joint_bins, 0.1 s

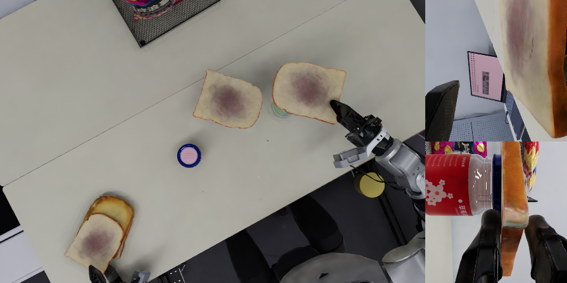R joints -2 -48 -13 -29 -32 -7 22, 328 -180 239, 91 41 -1, 1 0 100, 14. L joints 7 47 40 47 62 -47 13, 229 456 58, 95 21 -24, -23 -6 -97, 69. Camera 339 91 986, 5 -2 -100, -45 -90 0

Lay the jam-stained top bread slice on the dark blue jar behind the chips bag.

128 128 128 129 127 127 127 173 128 128 128 127 128 128 128 80
